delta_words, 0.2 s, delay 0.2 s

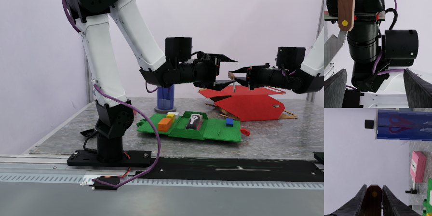R 257 115 877, -53 0 85, 0 100 0, 14. L 213 90 758, 82 1 57, 1 -100 1, 55. Camera 300, 0 26 96, 100 0 0

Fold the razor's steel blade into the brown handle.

R right 0 tipaway 0 close 14 L right 4 down 8 away 11 tipaway 1 cw 1 tipright 2 open 1
